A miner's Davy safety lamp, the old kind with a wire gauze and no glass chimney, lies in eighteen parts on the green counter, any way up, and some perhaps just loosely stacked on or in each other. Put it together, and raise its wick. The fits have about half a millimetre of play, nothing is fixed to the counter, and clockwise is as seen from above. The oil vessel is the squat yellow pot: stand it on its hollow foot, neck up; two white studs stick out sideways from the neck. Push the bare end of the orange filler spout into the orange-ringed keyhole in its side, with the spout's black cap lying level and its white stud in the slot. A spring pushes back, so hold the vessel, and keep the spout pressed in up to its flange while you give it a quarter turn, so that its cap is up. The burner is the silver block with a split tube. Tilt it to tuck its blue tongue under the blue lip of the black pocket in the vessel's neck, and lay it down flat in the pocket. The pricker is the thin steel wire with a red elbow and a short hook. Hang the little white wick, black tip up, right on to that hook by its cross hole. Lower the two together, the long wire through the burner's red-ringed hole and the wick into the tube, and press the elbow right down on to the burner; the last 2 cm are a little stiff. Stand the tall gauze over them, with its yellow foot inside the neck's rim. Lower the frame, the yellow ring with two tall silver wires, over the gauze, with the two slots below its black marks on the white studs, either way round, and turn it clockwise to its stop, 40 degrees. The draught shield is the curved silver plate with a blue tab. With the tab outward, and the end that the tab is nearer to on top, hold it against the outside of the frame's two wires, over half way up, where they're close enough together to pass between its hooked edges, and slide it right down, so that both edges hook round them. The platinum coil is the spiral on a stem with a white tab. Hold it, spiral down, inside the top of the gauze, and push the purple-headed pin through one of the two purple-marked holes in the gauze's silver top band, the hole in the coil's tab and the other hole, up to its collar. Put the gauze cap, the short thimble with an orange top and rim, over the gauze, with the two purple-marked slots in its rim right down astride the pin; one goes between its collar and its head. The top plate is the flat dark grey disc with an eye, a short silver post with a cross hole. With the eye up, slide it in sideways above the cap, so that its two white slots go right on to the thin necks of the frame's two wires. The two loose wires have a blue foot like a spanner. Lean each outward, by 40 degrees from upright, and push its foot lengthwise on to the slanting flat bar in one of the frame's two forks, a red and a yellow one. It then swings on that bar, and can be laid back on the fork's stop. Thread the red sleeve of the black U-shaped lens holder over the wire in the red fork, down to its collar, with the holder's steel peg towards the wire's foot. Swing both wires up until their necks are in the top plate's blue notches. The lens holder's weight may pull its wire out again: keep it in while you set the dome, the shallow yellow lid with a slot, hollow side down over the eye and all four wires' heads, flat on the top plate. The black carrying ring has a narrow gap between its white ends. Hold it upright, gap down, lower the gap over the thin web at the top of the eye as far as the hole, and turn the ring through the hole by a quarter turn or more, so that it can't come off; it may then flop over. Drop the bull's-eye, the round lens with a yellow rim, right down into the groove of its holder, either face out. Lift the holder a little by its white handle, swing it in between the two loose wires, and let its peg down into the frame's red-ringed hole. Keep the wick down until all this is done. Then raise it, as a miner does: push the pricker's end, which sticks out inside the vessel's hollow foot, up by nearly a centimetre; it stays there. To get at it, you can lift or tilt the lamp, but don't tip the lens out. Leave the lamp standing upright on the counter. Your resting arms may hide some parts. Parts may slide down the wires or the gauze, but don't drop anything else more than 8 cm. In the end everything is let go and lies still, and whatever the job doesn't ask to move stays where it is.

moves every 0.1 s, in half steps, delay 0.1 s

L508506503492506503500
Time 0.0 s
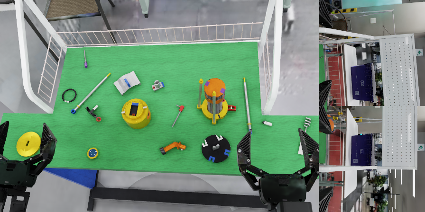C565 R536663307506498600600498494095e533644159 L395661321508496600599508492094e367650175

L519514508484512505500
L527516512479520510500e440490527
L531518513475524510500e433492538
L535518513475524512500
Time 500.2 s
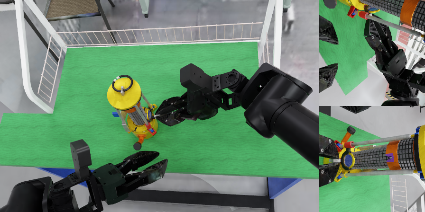C565 R467698325416554499503507600011e553621257 L475691296578542547563448442040e348656227

R500502500500500500506
hold
hold
hold
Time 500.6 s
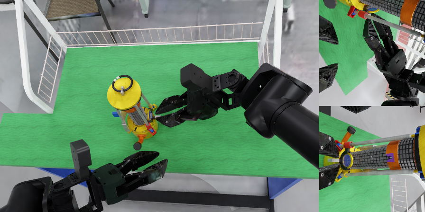C565 R467698325416554499503507600014e554620257 L475691296578542547563448442040e346655227

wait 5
R520488500 L484492505506508500534
R540474501 L469482513512514499534
R546464500500504506500 L448476528518520500526
R534458497501506512500 L442470529522526498511
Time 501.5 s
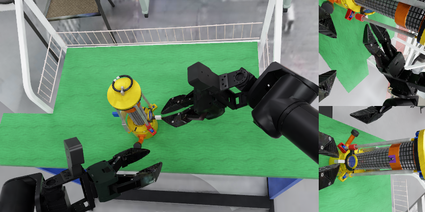C565 R474693325414552500504507600014e557619254 L468687297584537539553453430073e341650229

R518476495499504508500 L460482525514514501500
R517470489497508516500 L460488525512514501500
R523452482496514526500 L452480526516524499500
R525472486498512518500 L454488532514512503500
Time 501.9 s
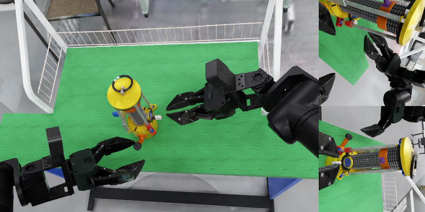C565 R478687323409541505510509599014e561619249 L460684301589533531543459420074e334642232

R519466484498512520500 L460486529514514501500
R522448480497516530500 L452478530518524499500
R523470486498510518500 L459488536514512503500
R517470485498510520500 L469486533514512501500
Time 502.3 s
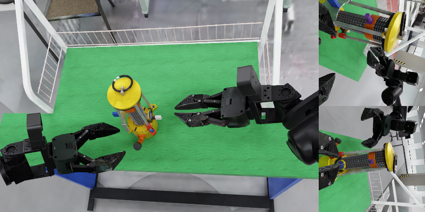C565 R483679320404525514517513598014e567619239 L452680306593530523532469410074e330636236

R523446484499516530500 L464478531520524498500
R538450475495518533500 L460472549524524500500
R532444473495518535500 L470470553524522500500
R517468483498510518500 L486464551522522498500
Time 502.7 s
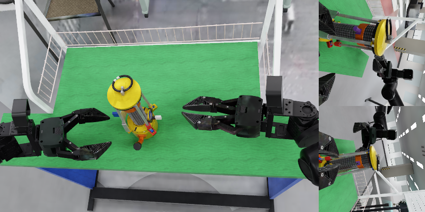C565 R489669316403504526526521594014e569619233 L446674314596526509514484402074e332636241

R503494490 L494468549520520500500
R498496500e500508494 L497476538516514501500
Re500508494 L499482530510510499500
L502484526508508499500
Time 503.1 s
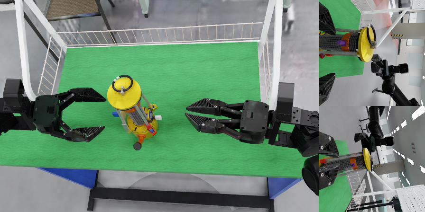C565 R489668315403504526526521594014e570620230 L446669320597526501503494400074e335638248

L502484524508506499500
L502488520506506500500
L501492516504506500500e517512515
L501492516504506500500
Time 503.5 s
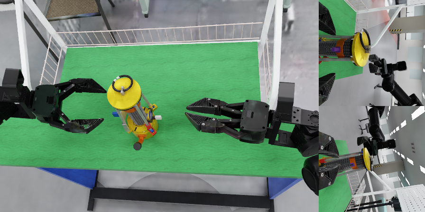C565 R489668315403504526526521594014e570620230 L446667323597525498498498400074e338639251

L501490516504504500500
L501490516504504502500
L501492512
L501496508
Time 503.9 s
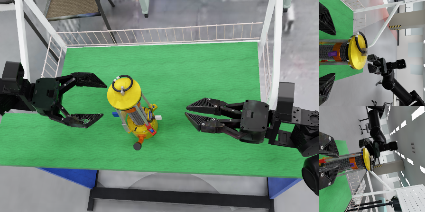C565 R489668315403504526526521594014e570620230 L446665326597526496495500400074e340640253

hold
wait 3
L510502499502500500491
L518504499502500500491
L520504498500500500492
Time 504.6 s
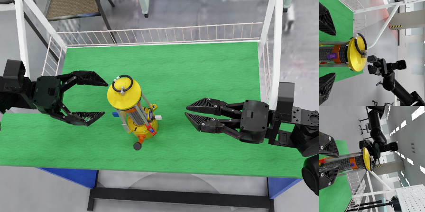C565 R489668315403504526526521594014e570620230 L449666326596526496496500400068e341640254

L512502499
L510500499
L512502499
L516502499
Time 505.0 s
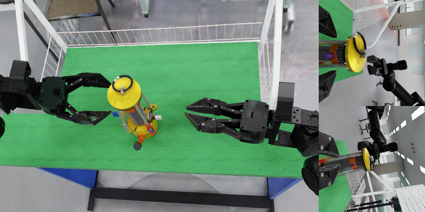C565 R489668315403504526526521594014e570620230 L450667326596526496496500400066e343641255

L516502499
L512500499
L506500500
L502498500
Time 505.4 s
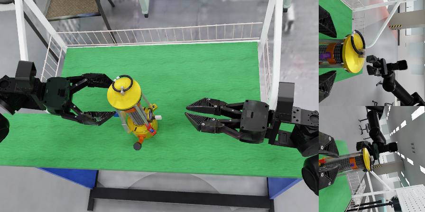C565 R489668315403504526526521594014e570620230 L453667326596526496495500400066e344642255

hold
hold
L500498500500500500460
L500498500500500500460
L500500500500500500460
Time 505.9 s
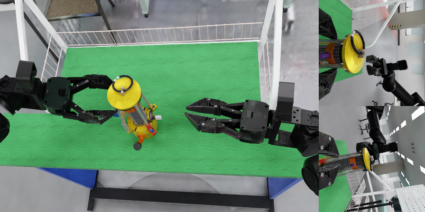C565 R489668315403504526526521594014e570620230 L453667326596526496496500400057e344642255

L500500500500500500460
L500500500500500500460
L500500500500500500460
hold
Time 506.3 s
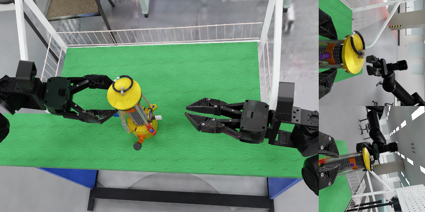C565 R489668315403504526526521594014e570620230 L453667326596526496496500400057e343642255

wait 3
R500500500500500500486 L500482498
R500500500500500500486 L500464498
R500500500500500500492 L500442498500498498490
L504422504500494496490
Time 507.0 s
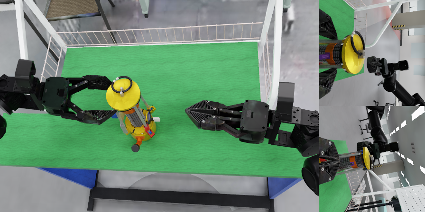C565 R489668315403504526526521594000e570620230 L452665325596529496497497400057e342640255

L506406505498492496490
L508402503496490498490
L510400501498490498490
L508428499502496496490
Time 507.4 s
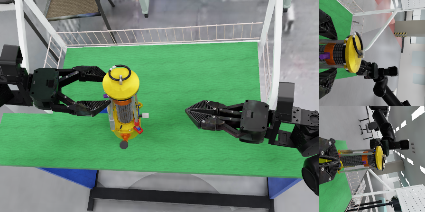C565 R489668315403504526526521594000e570620230 L452651326595530503506491401057e339635256

L508432501500496496490
L508424505494492499490
L511398507496492496490
L508422505
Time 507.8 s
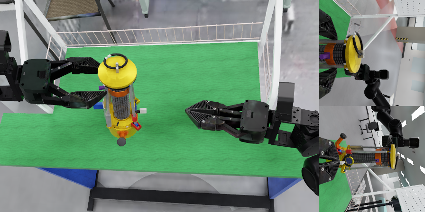C565 R489668315403504526526521594000e570620230 L454638327595531507511486402057e338631260

R488490503501500508500 L508430505500498496490
R476480506499500514500 L513420507494498499490
R468478507500502518500 L515398513496498496490e530484548
R480484504501502512500 L509424513e523492532
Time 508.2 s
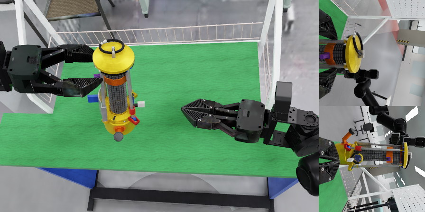C565 R486664316404496526525523594000e569622232 L455627328594532507513481403057e341628265

R472484502501500514500 L509430511500502496490
R467474511502502522500 L511422513494504497490
R456472508502502526500 L515402517496504494490
R474484506501502516500 L509430513
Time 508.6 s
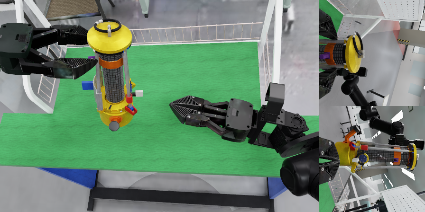C565 R479660317405482527522525594000e566627234 L457615330595532504512476404057e346623274

R474482504501500516500 L509434513498504498490
R471474508502502520500 L511426515492508499490
R460474505500502524500 L515404517494512495490
R476484504499502516500 L509430513498508496490
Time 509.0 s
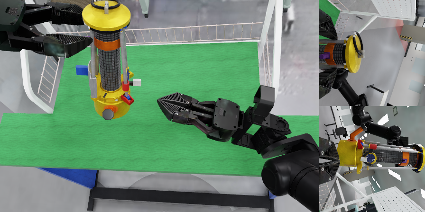C565 R472655318409468528519528594000e561633236 L459603333594533497507471405057e353613282

R478484502501500516500 L507436515496508498490
R474476506502502522500 L509426517494512499490
R464476503500502524500 L512408521494514497490
R478486502499502516500 L505434516496508496490
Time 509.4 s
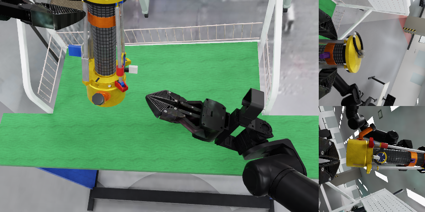C565 R467651319415456528516530594000e556638238 L461592337593534488500466406057e358604287

R476480502500502522500e466540499 L502466506
R468472505501504530500e452550500 L500486500
R472480502500502524500 L502486496
R482484503500504520500 L502484496e490486497
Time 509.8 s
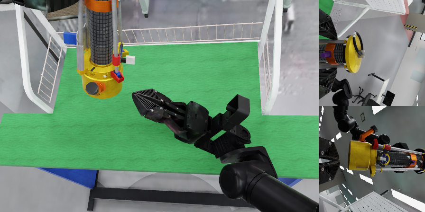C565 R461646319425441529511533594000e548646238 L461590338593534487500465406057e360599289

R484482503500504522500 L502484496e490486495
R478484498500502522500 L500482498
R488490503501502514500 L502480498
R492492501501502512500 L502480496
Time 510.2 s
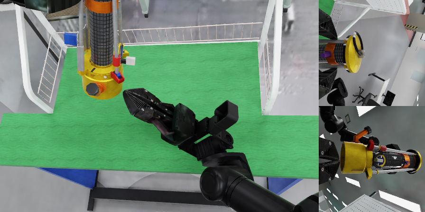C565 R457643319433432530508534594000e542651239 L461591338593534488500465406057e360598289

R492490503501504514500 L502480496
R490490499499502516500 L502480496
R490492501499502514500 L502480496
R492492501501502514500 L502480496
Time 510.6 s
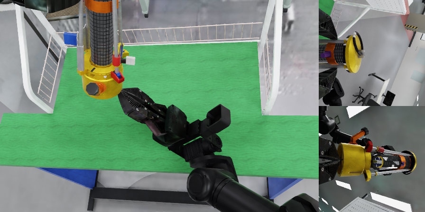C565 R455641319441425531505534594000e537654239 L461590338593534487500465406057e359597289

R494494500501502510500 L502486498
L500490498e492492497
L500494498e492492497
hold
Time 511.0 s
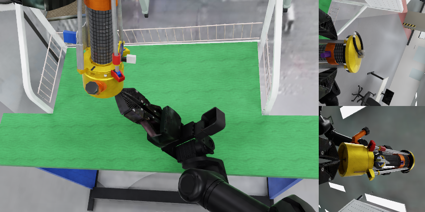C565 R455640319444423530504534594000e534656239 L461588337594532487499466406057e359597288

hold
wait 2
R488496503499502506500
R478494504499506512500
R472492500499506514500
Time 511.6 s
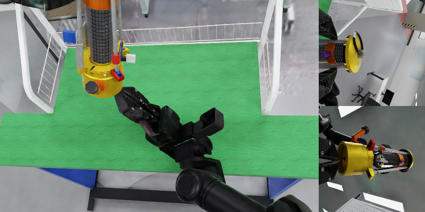C565 R453639320448421532505535594000e531657239 L461588337594532487499466406057e359596288

R476494500499506512500
R486496501500504506500
R486498501500504506500
R488496501500504506500
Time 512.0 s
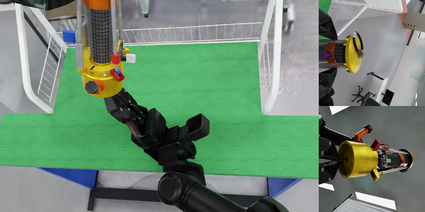C565 R449638320454418535507536593000e523660239 L461588337594532487499466406057e359596288

R484494497499502508500
R490498501500502506500
R492492503
R499484506500502502500
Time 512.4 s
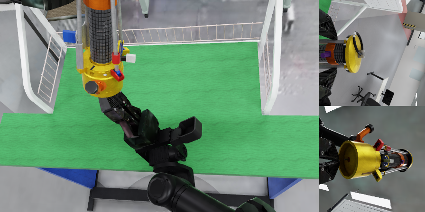C565 R447637320459416536507537593000e520661239 L461588337594532487499466406057e359596288

R500486504
R500492500
R500496500
R500496498
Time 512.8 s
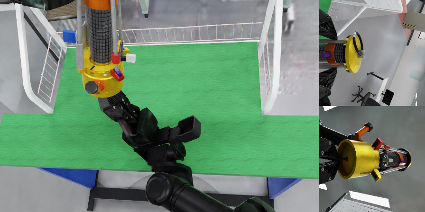C565 R447636321459416536507536593000e520661240 L461588337594532487499466406057e359596288

R500496498
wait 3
R500492504
R500486506502498500500
R500484504
R502486504
R502486504
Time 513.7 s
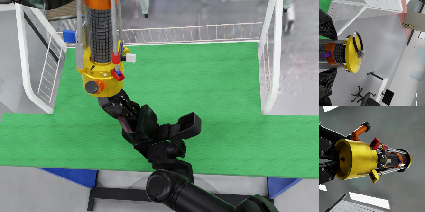C565 R447633322459416535506536593000e521660241 L461588337594532487499466406057e359596288

R502486502
R502488502
R502488502
R500488502
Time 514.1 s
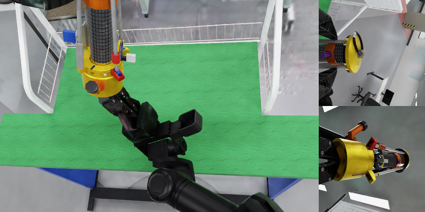C565 R448631322459416535506536593000e522659241 L461588337594532487499466406057e359596288

R500488502502500500500
R502486502 L500504500
R502484502 L500506500
R502486502 L500506500
